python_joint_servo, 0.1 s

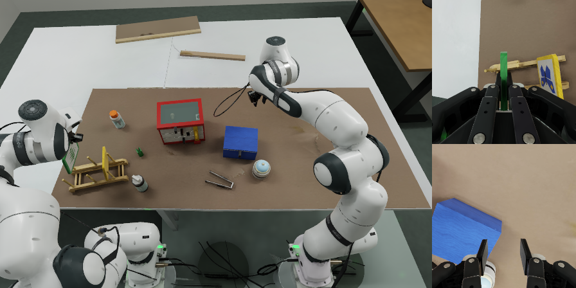R joints 7 17 13 -84 -3 102 1, 614 -157 248, 2 1 -100, 35 -94 0, 43. L joints 2 -40 23 -139 27 121 14, 371 654 300, 27 28 -92, 4 -96 -28, 10. Camera -143 49 1130, 51 0 -86, 0 -100 -1
right.servo_j([0.127, 0.304, 0.231, -1.466, -0.059, 1.780, 0.015])
right.gripper.move(0.043)
left.servo_j([0.028, -0.699, 0.404, -2.428, 0.472, 2.114, 0.251])
left.gripper.move(0.010)

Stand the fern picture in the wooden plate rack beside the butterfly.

right.gripper.move(0.044)
left.servo_j([0.107, -0.688, 0.449, -2.604, 0.518, 2.355, 0.099])
left.gripper.move(0.000)
